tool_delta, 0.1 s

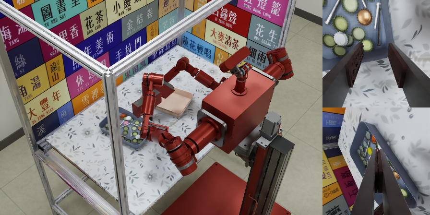R -103 1643 1658, -69 71 -14, 70 70 12, 0. L -70 1675 1541, 2 100 0, 73 -1 68, 33. Camera 1759, 0 71 70, 100 0 0

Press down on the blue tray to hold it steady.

R496468532509500498500 L501499501500500500499
